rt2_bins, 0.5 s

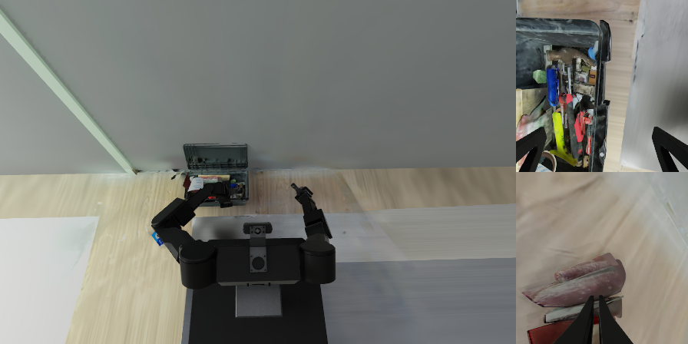R 537 -314 40, 58 -11 -81, 53 -70 48, 5. L 441 153 221, 19 -20 -96, -98 -10 -18, 99. Camera -141 19 1571, 48 -2 -88, -2 -100 2

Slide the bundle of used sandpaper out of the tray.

0 100 142 127 173 175 125 245 128 128 128 128 128 128 0
